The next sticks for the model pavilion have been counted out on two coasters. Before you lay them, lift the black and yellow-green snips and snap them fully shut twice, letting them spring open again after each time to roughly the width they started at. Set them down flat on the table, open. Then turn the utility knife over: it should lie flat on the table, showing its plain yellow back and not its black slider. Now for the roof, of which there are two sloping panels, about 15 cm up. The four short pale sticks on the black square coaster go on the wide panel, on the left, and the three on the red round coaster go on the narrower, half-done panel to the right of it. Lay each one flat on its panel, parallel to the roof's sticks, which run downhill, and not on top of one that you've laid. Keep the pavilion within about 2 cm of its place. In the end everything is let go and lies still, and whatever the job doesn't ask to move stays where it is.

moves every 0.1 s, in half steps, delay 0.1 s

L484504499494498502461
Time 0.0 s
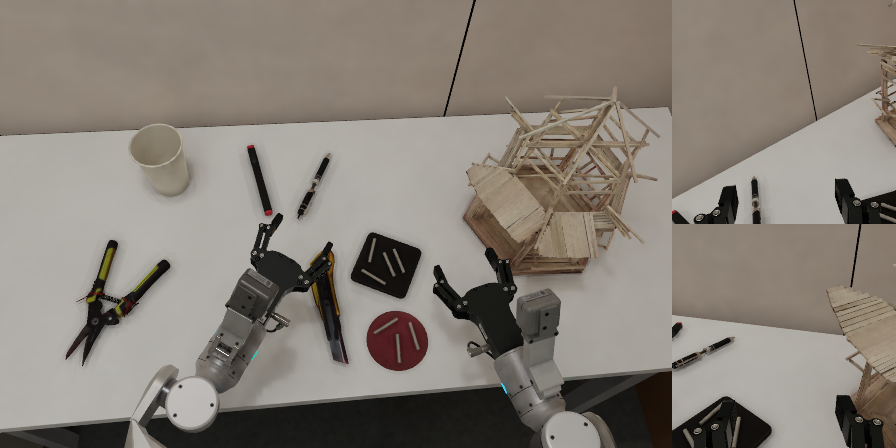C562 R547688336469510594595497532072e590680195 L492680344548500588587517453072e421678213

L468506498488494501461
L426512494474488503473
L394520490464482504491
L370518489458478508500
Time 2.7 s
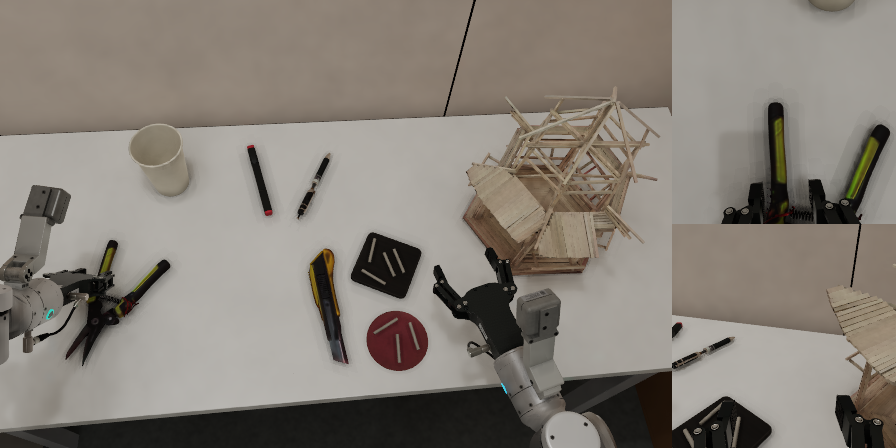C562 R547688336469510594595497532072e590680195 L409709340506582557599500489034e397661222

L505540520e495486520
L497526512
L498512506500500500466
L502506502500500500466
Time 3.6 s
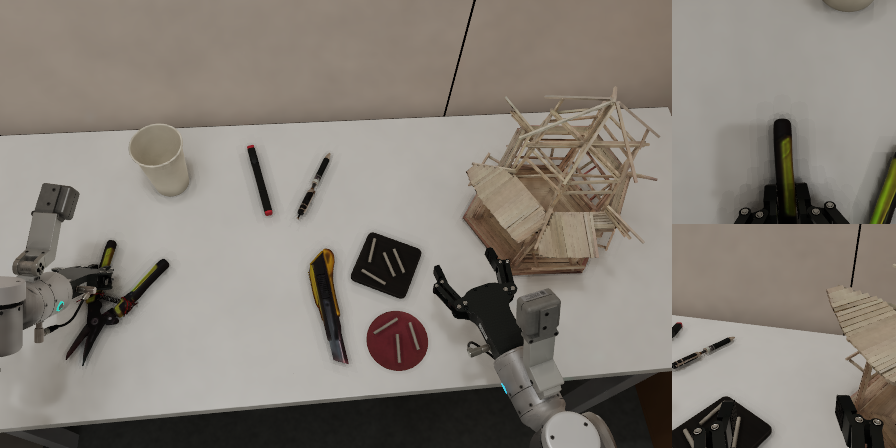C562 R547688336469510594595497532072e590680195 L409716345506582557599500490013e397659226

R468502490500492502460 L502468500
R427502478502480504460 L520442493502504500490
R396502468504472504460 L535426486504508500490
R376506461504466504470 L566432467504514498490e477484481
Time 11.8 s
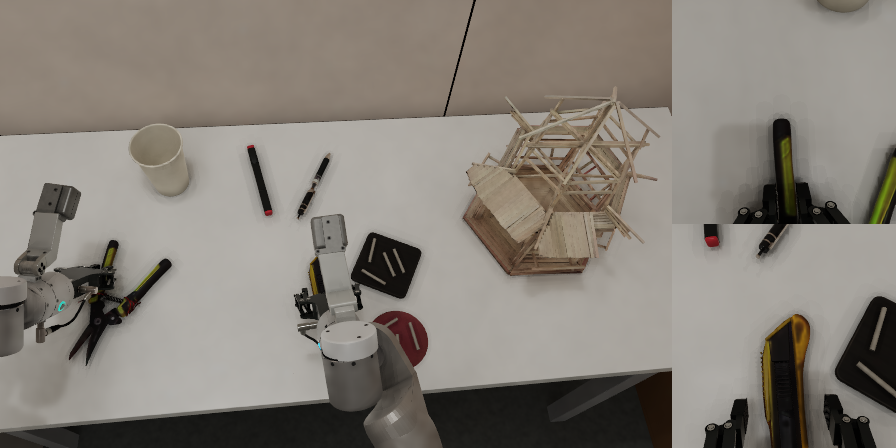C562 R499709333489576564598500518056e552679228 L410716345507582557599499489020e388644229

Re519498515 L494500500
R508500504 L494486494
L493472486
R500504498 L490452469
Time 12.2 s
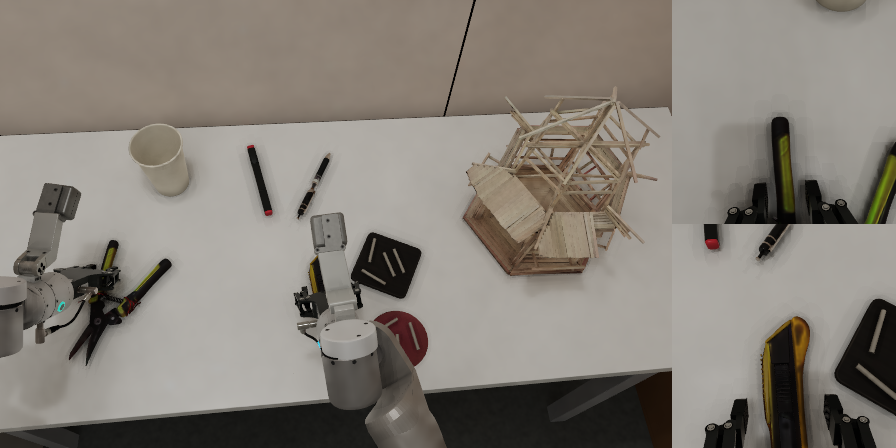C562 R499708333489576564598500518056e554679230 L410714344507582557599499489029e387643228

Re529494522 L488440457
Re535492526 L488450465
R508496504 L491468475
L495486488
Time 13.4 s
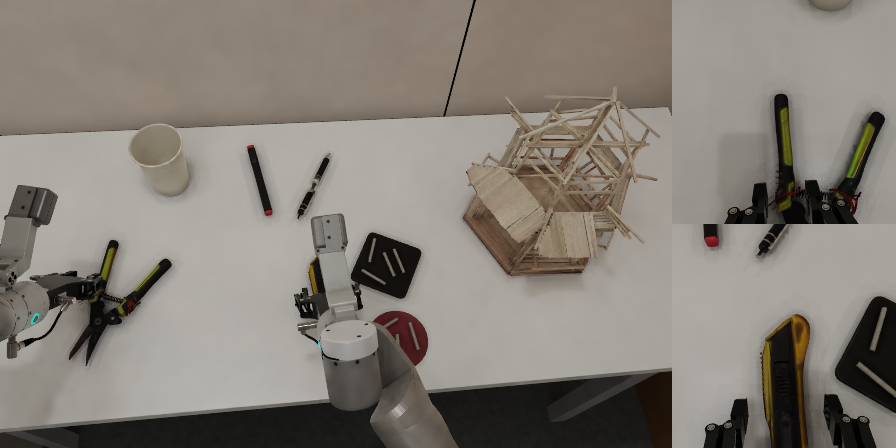C562 R499709333489576563598500518056e559678233 L408704336506582557599500489029e381637221

hold
hold
R498510508
R495520518
R495530526500502500500
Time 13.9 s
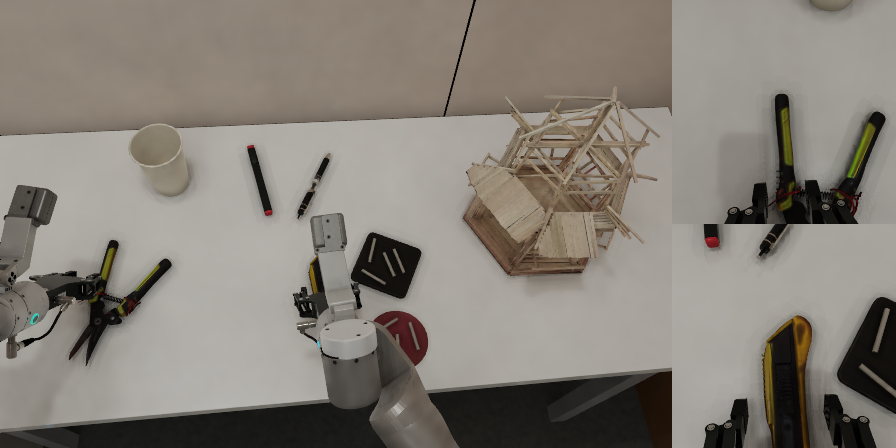C562 R498710334488576563598501518056e559677234 L408704336506582557599500489029e381636221

R494534532e514478541
R495528524e516478541
R503518520
R498510508500500498460
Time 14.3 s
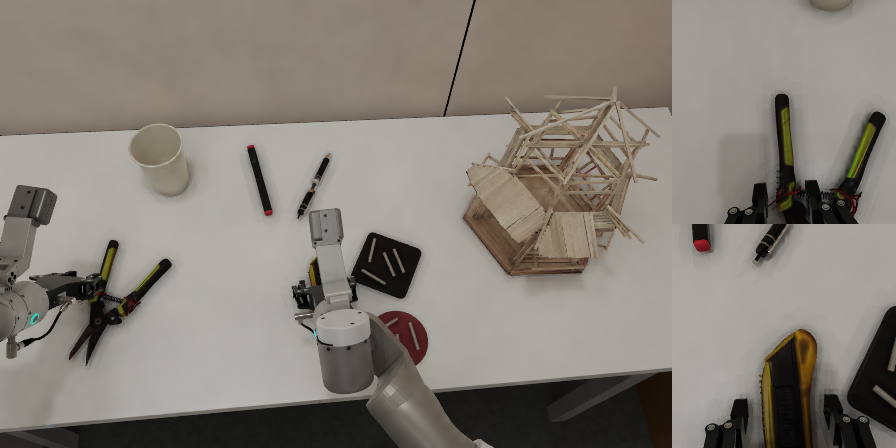C562 R497716339489576564599501516056e561674240 L408704336506582557599500489029e381636221

R500506502500500498460
R500502500500500500460e509494511
R498502498498500500461e509494511
R500502500500500498461
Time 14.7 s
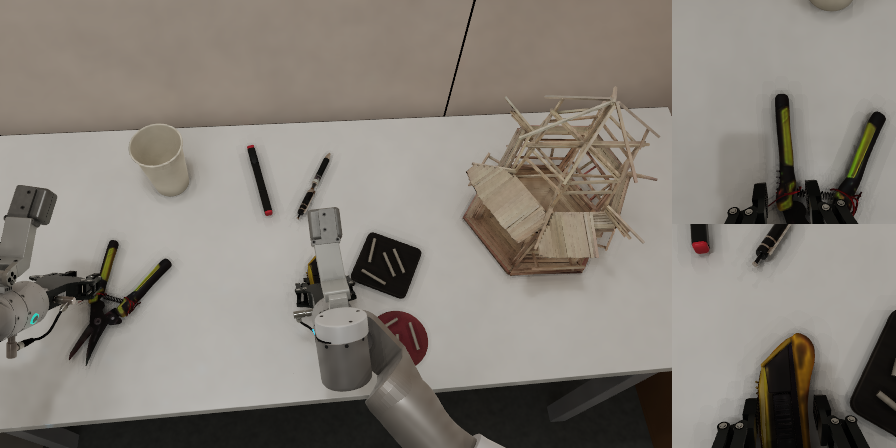C562 R497716340489576564599501516040e562673241 L408704336506582557599500489029e381636221

R500502500500500500461
hold
hold
hold
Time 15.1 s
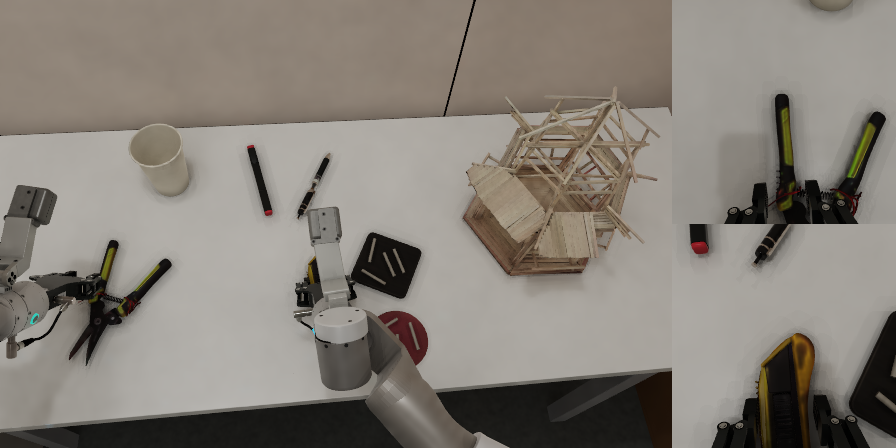C562 R497716340489576564599500516040e562673242 L408704336506582557599500489029e381636221

hold
R496486498498500504490
R492470496498500506490
R486442497499504518490 L510498499500498492533
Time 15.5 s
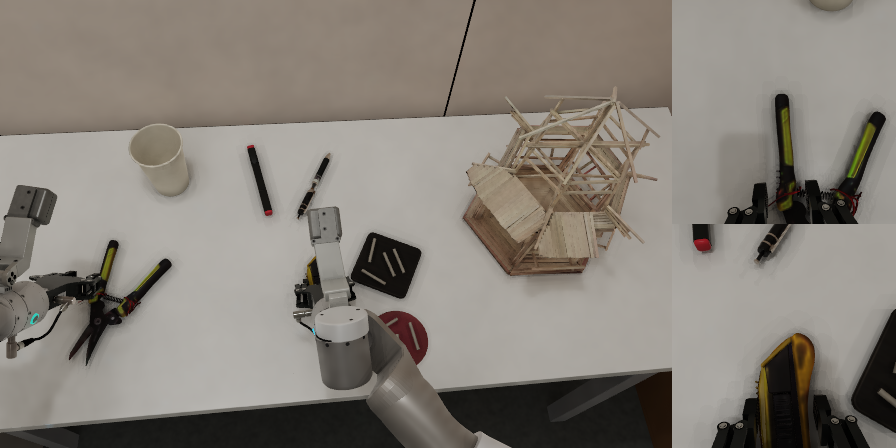C562 R497715339488577562599502516040e562673242 L408704336506582557599500489029e381636221

R476424495498506532490 L520494495501498486533
R472436494495508548490e525506491 L543490486500496470522
R474454495493510560490e537510484 L563486479498496454506
R484466497493512564490 L578484474497494444500
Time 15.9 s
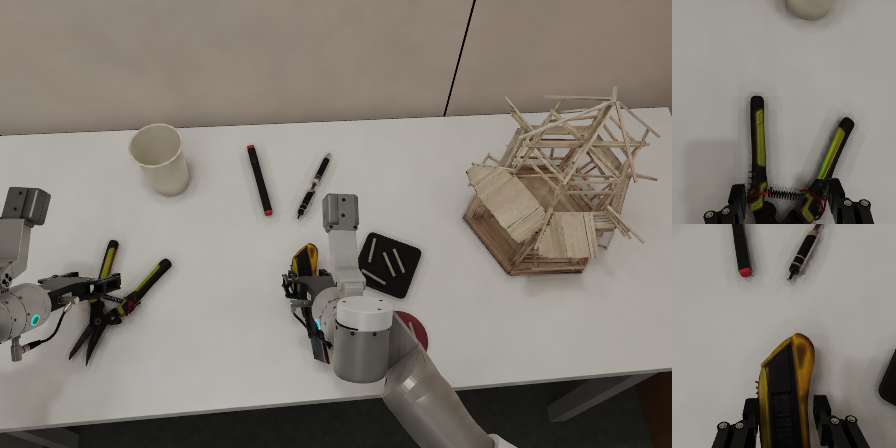C562 R491704337470574560595529512040e564674239 L415702335519580557598483491060e380636219

R480468495492512566490 L584482470495492438500
R480472495490512566490 L588482469495492436500
R482474495490512568490 L588484469497492436500
R482474495490512568490e514516459 L590486467497492436500
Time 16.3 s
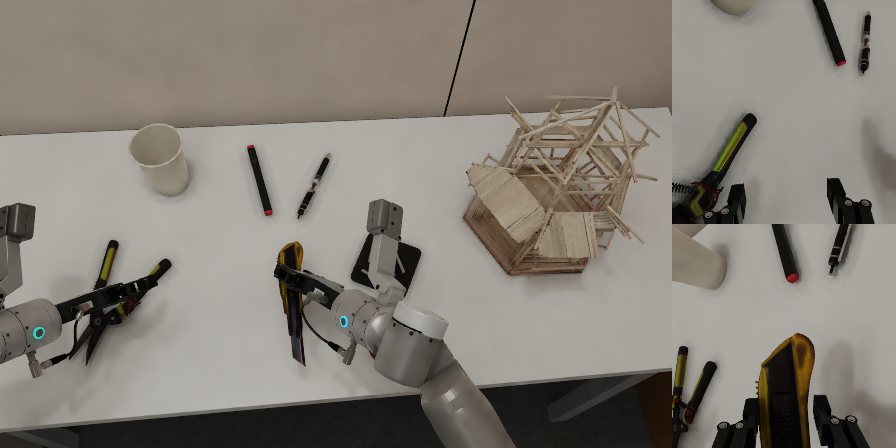C562 R485698336442556559571570503040e568678232 L433696330550564558580441497061e379636215

R482476493488512565490e512514461 L590486465495494436500
R484478495489512561490 L592484467496494434500
R482478495489512563490 L592484469496492434500
R484482495491510556490 L592486469495492436500
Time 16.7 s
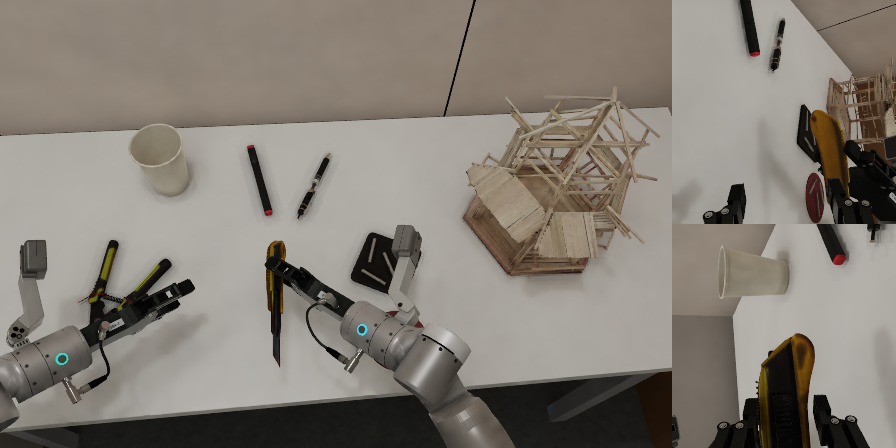C562 R481692334426529561530595492040e569681223 L451691324571536561544410502061e381641211

R488488495492510544490e495506482 L590486471495494438500
R492490500494506530490e508500496 L581490484497496452500
R494496498499502516490 L570496498498496464500e551574491
R498496502500502506490 L557496515499496478500e550564501
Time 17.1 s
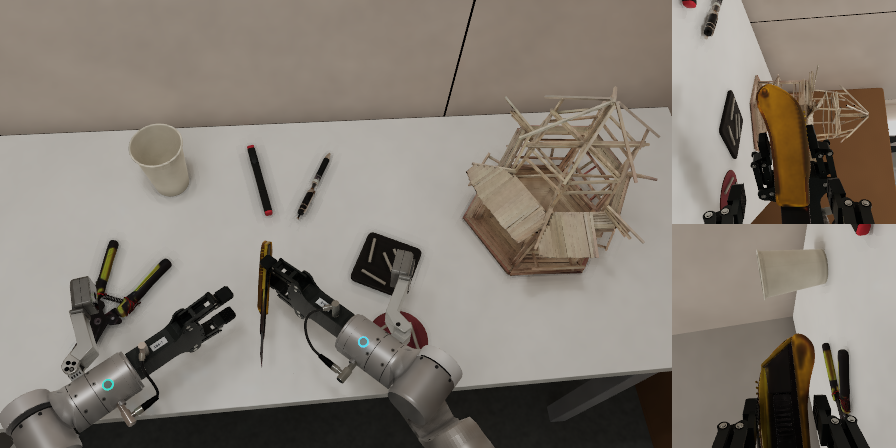C562 R478690333423510563502599487040e567683219 L468688320577509563507400505061e387652209

L549500525499498490500
R500494502e519496513 L534496530
R500494502e525494515 L529496526
R500494502 L515500513500500498460
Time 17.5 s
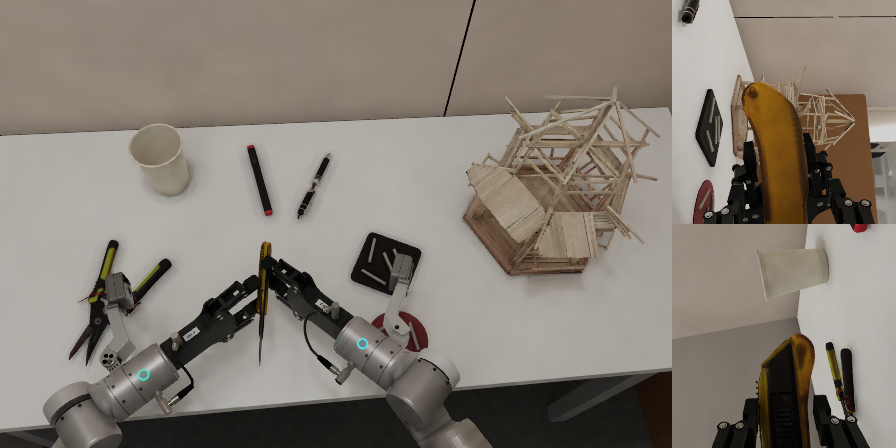C562 R478690333424509564500599486040e569683220 L477688325577504564500400506061e395661211

R500494502 L508500504500500498460
R502496502 L502500500500500500460e510510495
L502498500500500500463e508510494
L502500500500500500463
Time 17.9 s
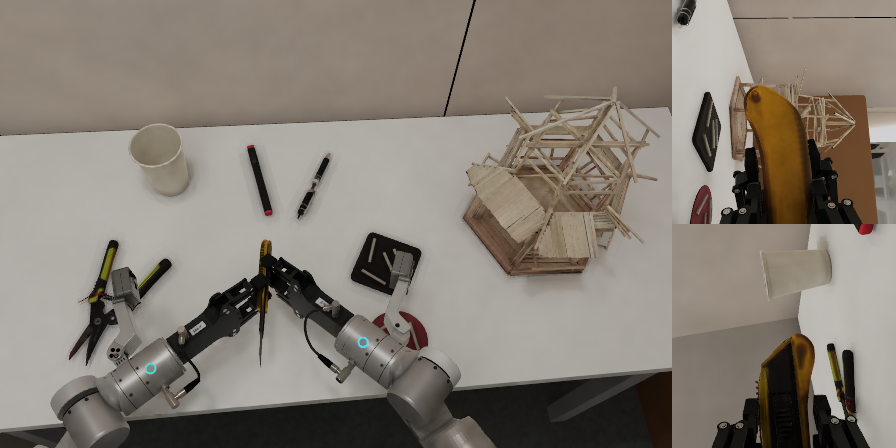C562 R478689333424509564500599486040e570682221 L479688326577504564500400506037e396663212

L502500500500500500463
hold
hold
hold
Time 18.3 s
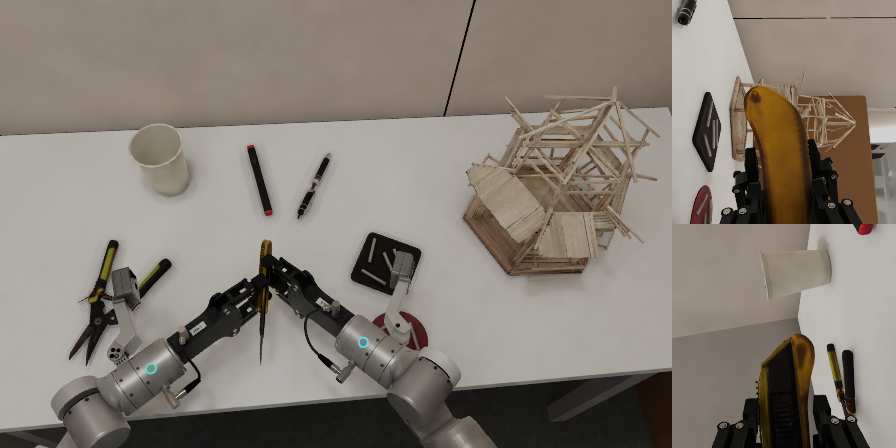C562 R478689333424509564500599486040e570682221 L479688326577504564500400506037e397663211

hold
hold
R500500500500500500521
R500500498500500500521
R513498487500500500519
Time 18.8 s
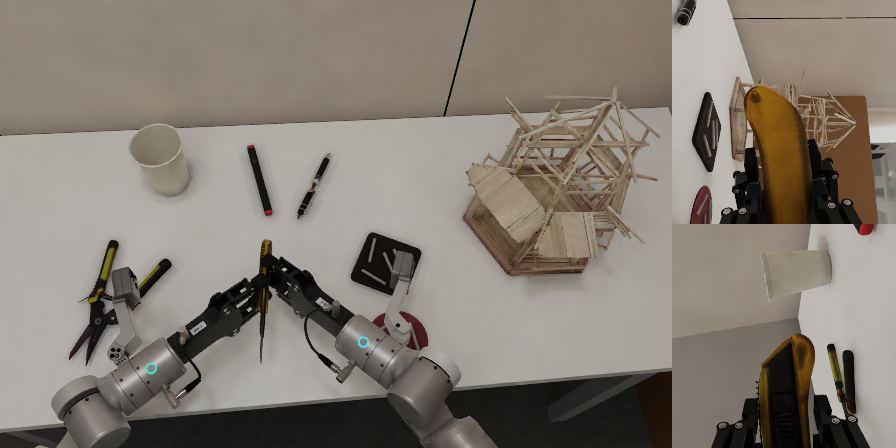C562 R478689333424509564500599486048e571682221 L479688326577504564500400506037e397663211

R527500477500500500505
R550506469504496492500e557496477 L498502502502500508490
R564508465511492485500e575490478 L494504504503502516490
R565518483524482467460 L483506513504504534490
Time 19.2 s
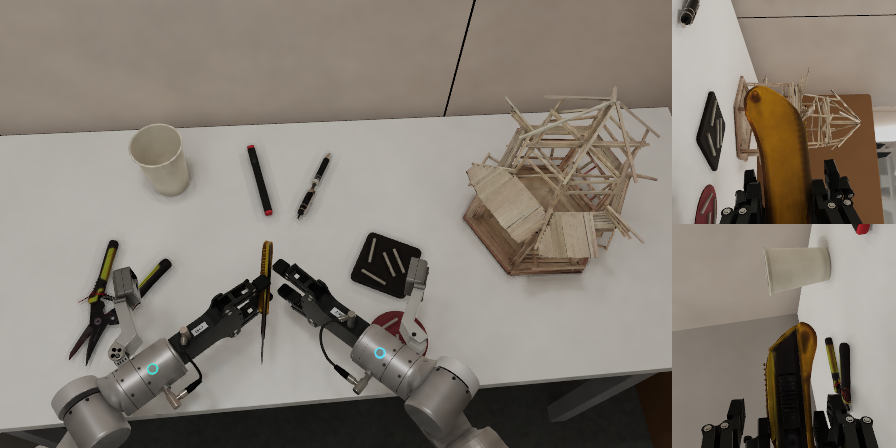C562 R484688328422509562503599489060e578681218 L479689326577507564504400505037e396663212

R558526501532474456460 L477510519505504552490
R561528517537470450466 L473506525509506563490
R559530519537470448485 L473508525510508569490e482472529
R559530521537470448494 L471508526510508571490e490478536
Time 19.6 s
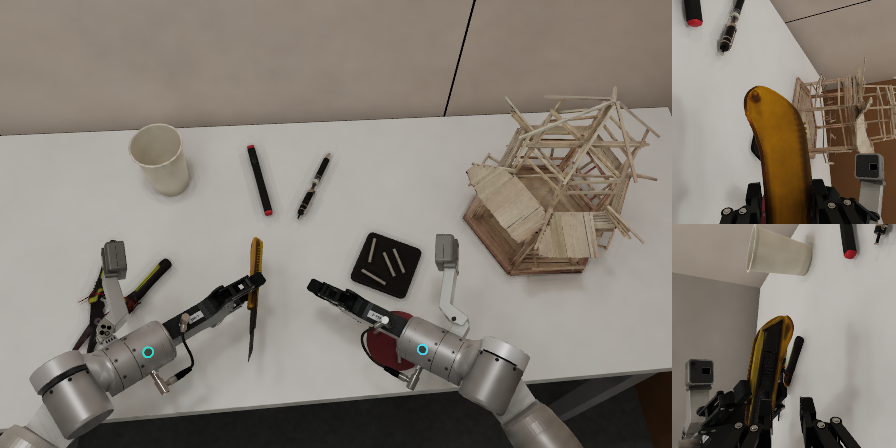C562 R496693328416521550532593516018e592675224 L474693329571534562542409502037e392657216

R559528519537470448500 L473506527510508569490
R561528519539470448500 L470510528510508569490
R559528519539470448500 L470518528508508567490
R559528519537470448500 L472528529509508565490
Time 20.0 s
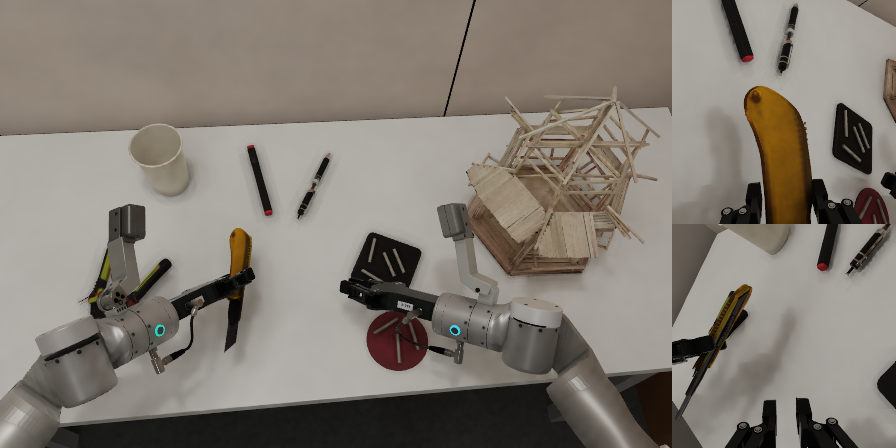C562 R507698331417539540555567549015e602665234 L467698334549562561581442494037e392654224

R559528519537470448500 L472534531509508563490
R559526519537472450500 L468544530507506560490
R559526519537472450500 L466550532507506558490
R551522517532474458500 L479552521504504540490
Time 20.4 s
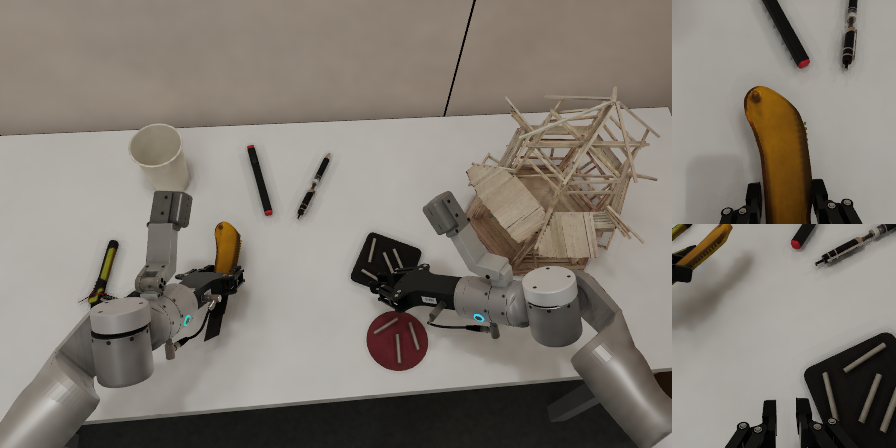C562 R518704334427558536559528575015e608655241 L460706340520575563598485487037e396654233

R541516514526478465500 L491550512501502522490
R530512510517488477500 L496538506500500508490
R520508507511494485500 L498526504
R510504503504496492500 L498512502500500500515
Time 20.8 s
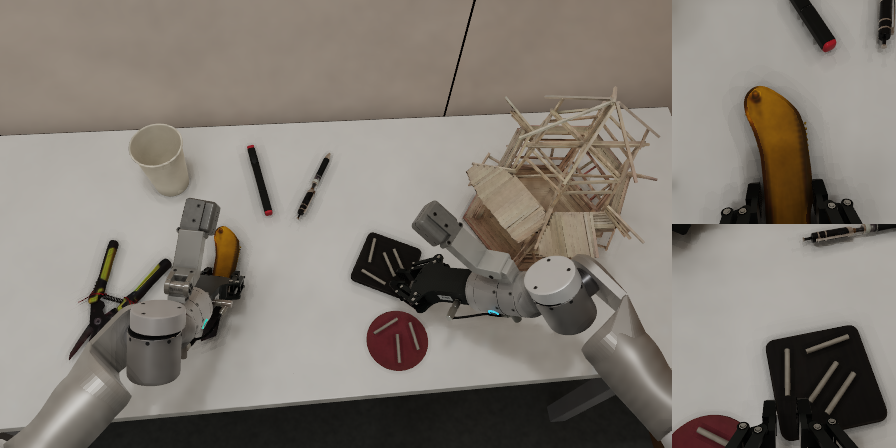C562 R525707336436567537552503585015e611649244 L458715342510576564599500486037e400656236

L498506498500500500515
R504500504 L498500500500500500513
R504504502
R502502502
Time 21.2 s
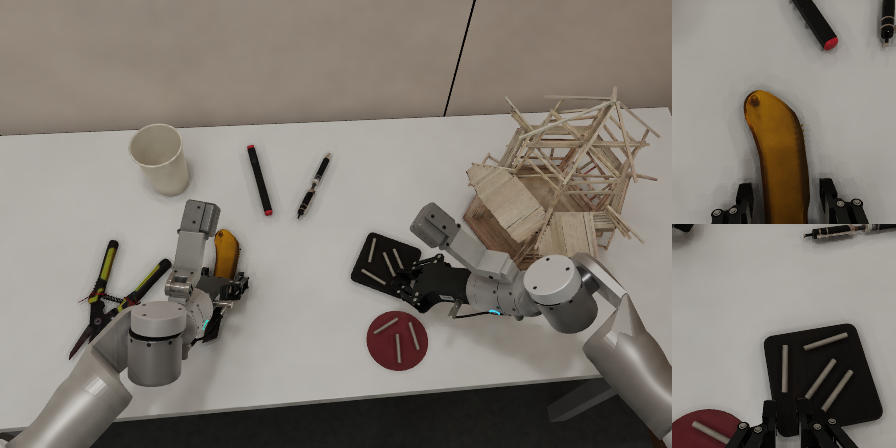C562 R526707336437568537551501586015e611648244 L458716342510576564599499486050e400656236

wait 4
R488508507 L499486490
R473516515 L497474478
R453524523 L494452460
R444530531 L491438445
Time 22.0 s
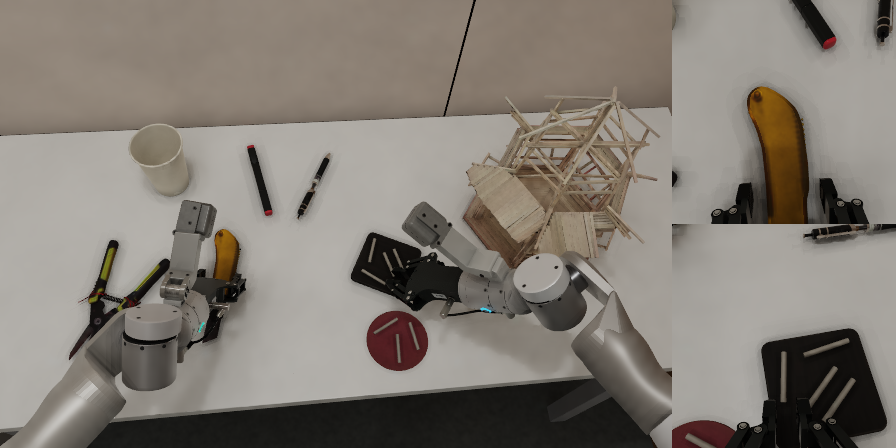C562 R523710338437568537551501586015e608650246 L457712339510577564599499486050e398655235

R459528522 L494446456
R481522511 L498464470
R498512506500502500486 L499484484
R498506502500500500486 L498494494
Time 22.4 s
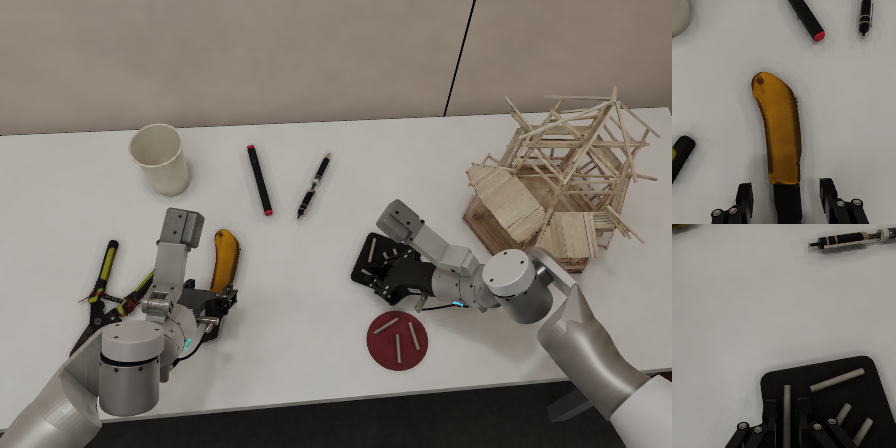C562 R516715342437568537551500586011e601652250 L456703332510576564599499486050e393652230

R500502500500500500494
hold
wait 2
R500478498500502500498
R502454498502504500498
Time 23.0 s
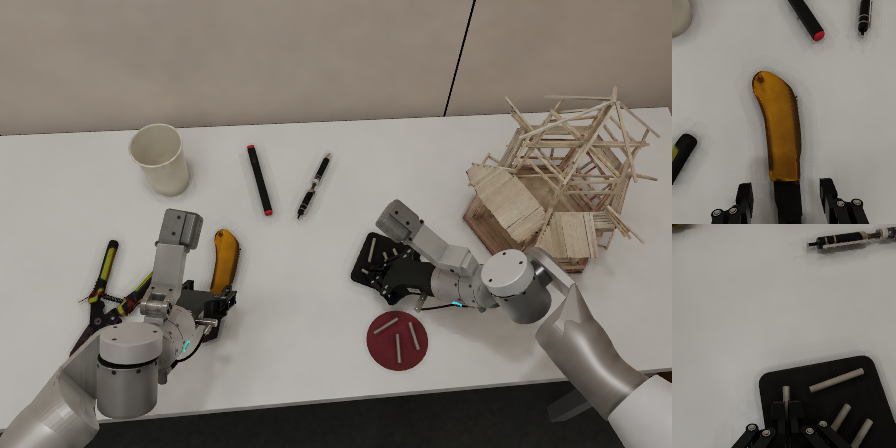C562 R516715342437569537552501586003e601652250 L456702331510576564599499486050e393652230

R516438507508526506498
R531436514509548511498
R538448504509558511498
R536448504511560513498
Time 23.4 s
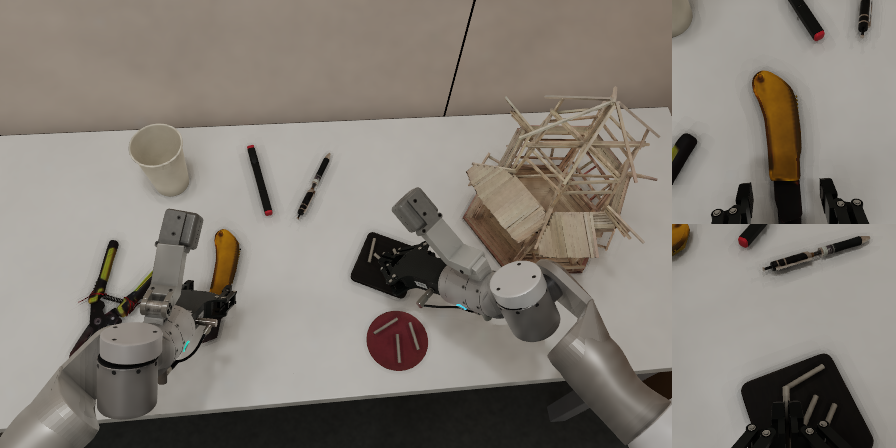C562 R521704344447564555571499570003e605655243 L456702331510576564599500486050e393652230

R536450500509560513498
R536450502509562515498
R532446504511562515498e432572454
R534450504511562515498e414568463
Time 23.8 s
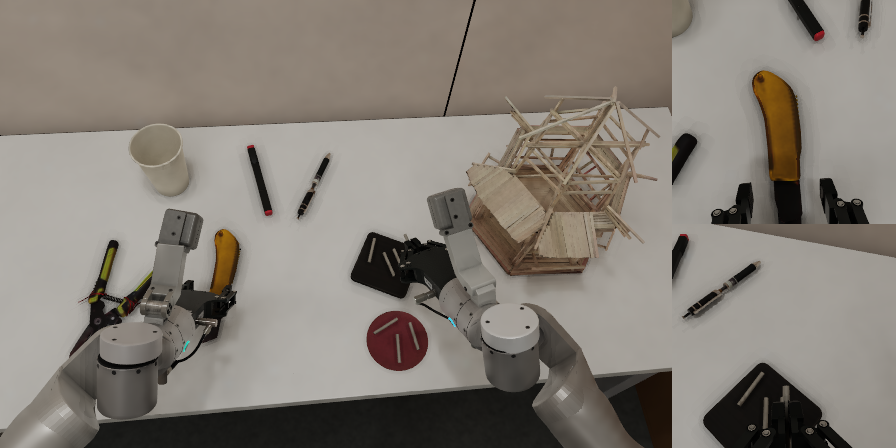C562 R531694346474556579595500531003e600666233 L456702331510576564599500486050e393652230

R534450504509562515498
R538450506509562515498
R536448508511562515498
R538452508511564513498
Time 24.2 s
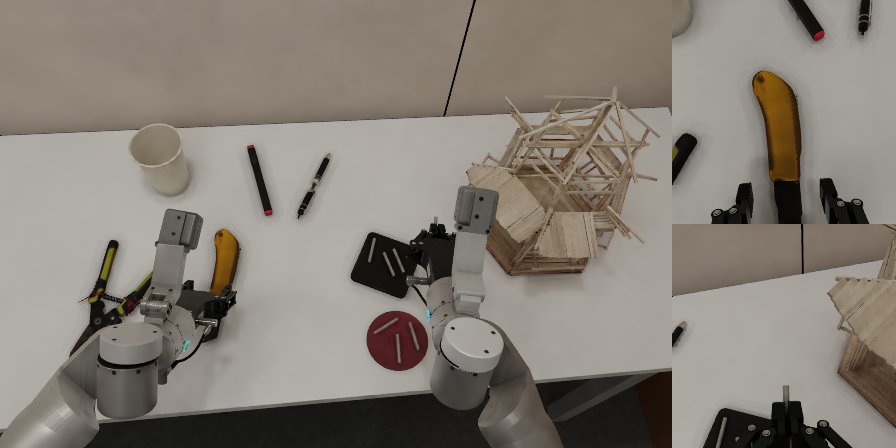C562 R540684347509548587599508486003e581677230 L456702331510576564599500486050e393652230

R538454508511562513498
R538452510511562513498e390490532
R557466527509558513498e408478541
R568484544509554513498
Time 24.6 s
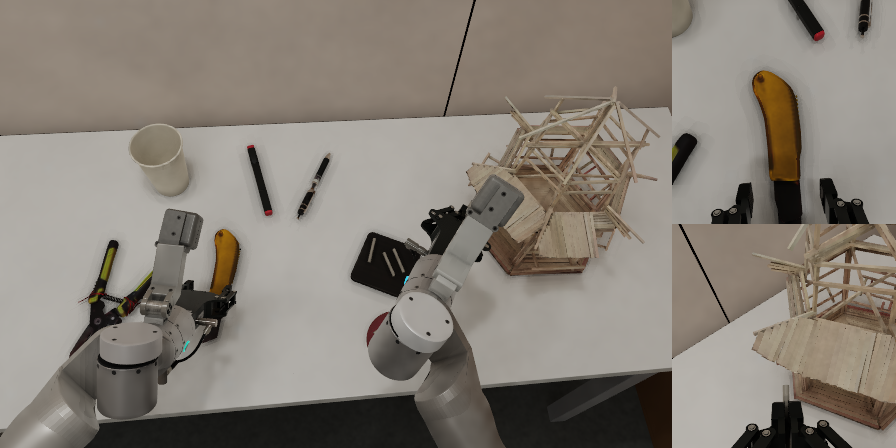C562 R549675349544543579582518445003e562677235 L456702331510576564599500486050e393652230

R572496546506542506498
R554502539504526506498
R533500522502514504498
R512498509
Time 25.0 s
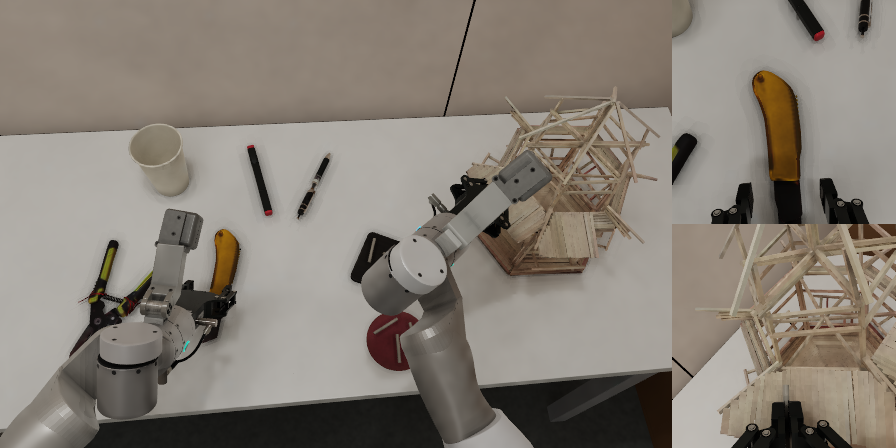C562 R561674356560543567564524427003e554671243 L456702331510576564599500486050e393652230

hold
hold
hold
R508506506
R515516513
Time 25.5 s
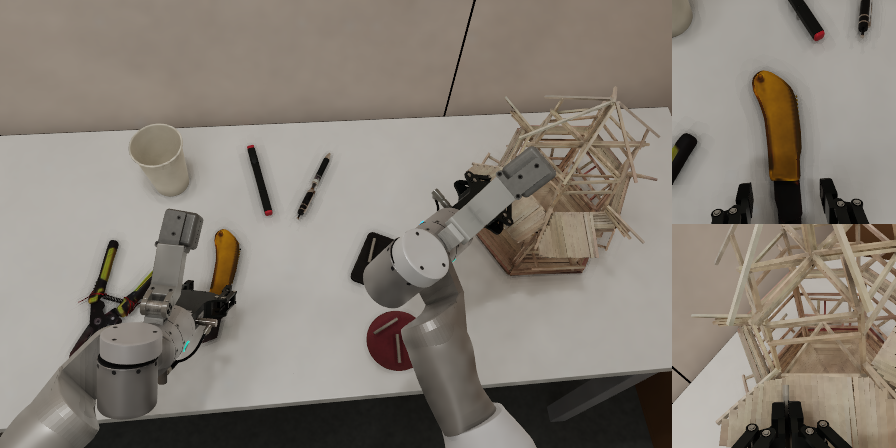C562 R562674357561543567563525426003e553670244 L456702331510576564599500486050e393652230

R517520511
R514520507
R506512502
R504506500
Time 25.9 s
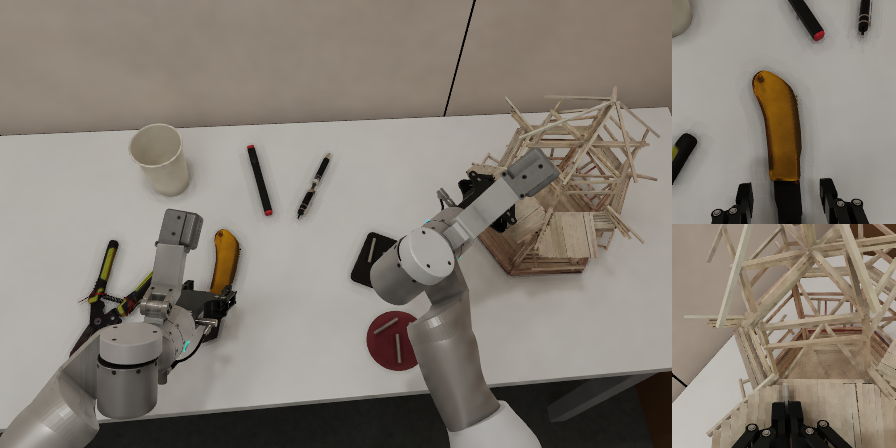C562 R564677359561543567563525426003e554670244 L456702331510576564599500486050e393652230

R502502500500502500514
R502500500500502500507
hold
hold
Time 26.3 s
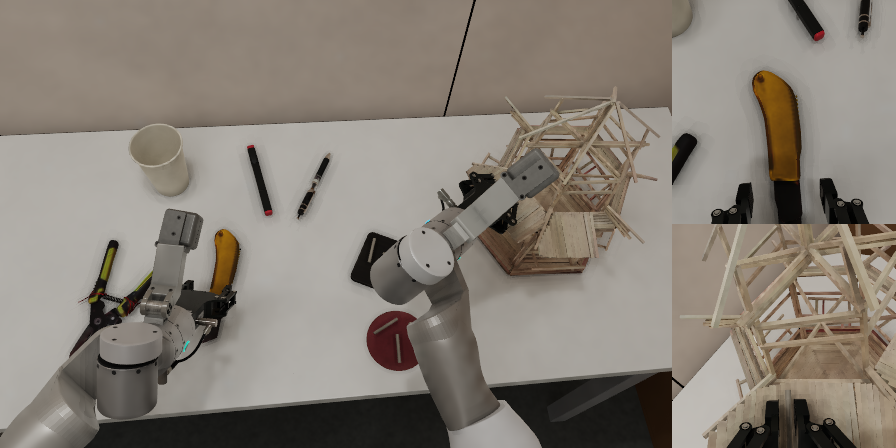C562 R565677359562543566562525426010e554670244 L456702331510576564599500486050e393652230

hold
hold
R492488494
R485476489500498500500
R448476469496482498500
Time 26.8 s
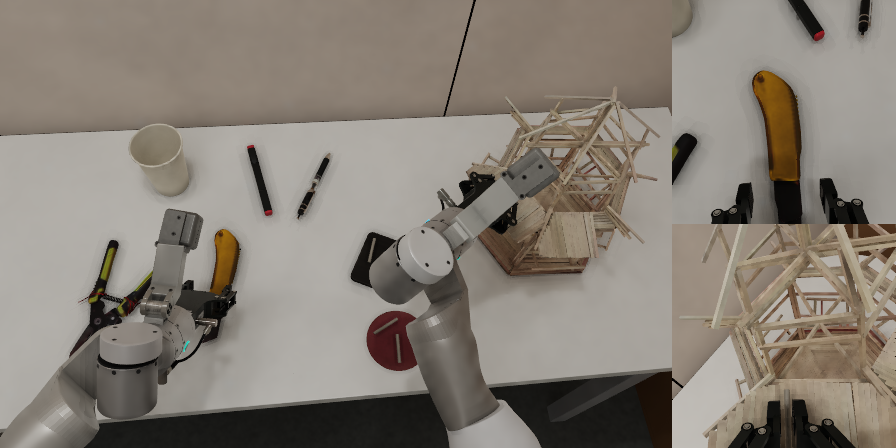C562 R564676358562543566562524426009e554671244 L456702331510576564599500486050e393652230

R415486445492468496500
R413520443486452493500
R424546454484442493500
R448566461482438491500
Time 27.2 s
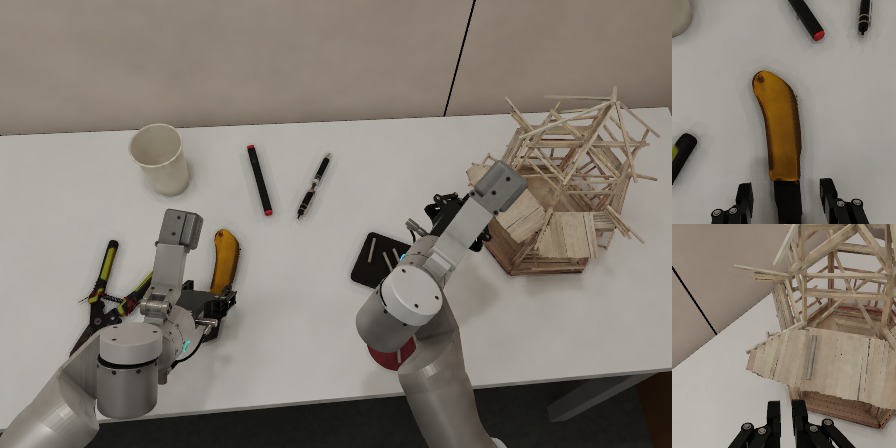C562 R549675350544546577581517444009e557676235 L456702331510576564599500486050e393652230

R454572465482436491500
R462576468481436489500
R462576468481434489500
R462574470483436489500
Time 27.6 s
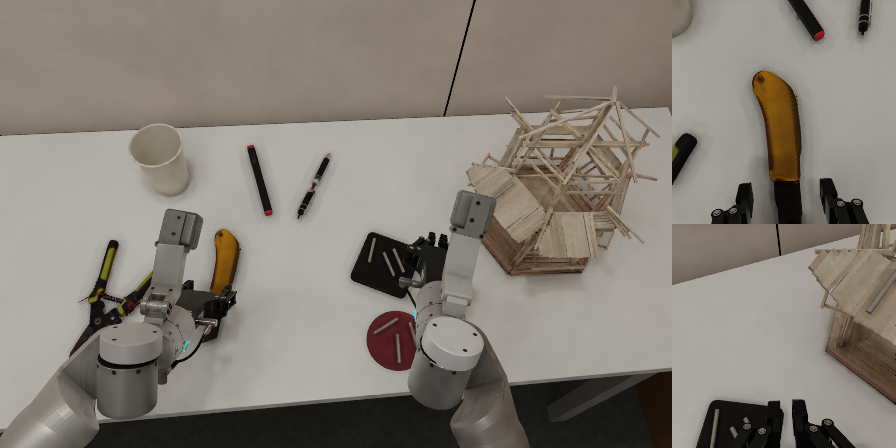C562 R538690344508556583599507485009e574680226 L456702331510576564599500486050e393652230

R464574470483438489500
R469562474485446489500
R479552481486456491500
R485536489490470493500
